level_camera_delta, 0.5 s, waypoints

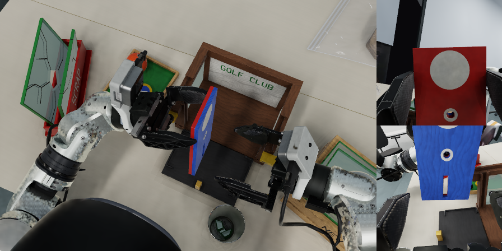R 64 520 155, -92 14 36, 38 18 91, 82. L 13 457 188, 85 -46 -25, -37 -19 -91, 70. Camera 681, 0 93 36, 100 0 0

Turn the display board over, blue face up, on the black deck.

R463507509499501499501 L499497497500501498490
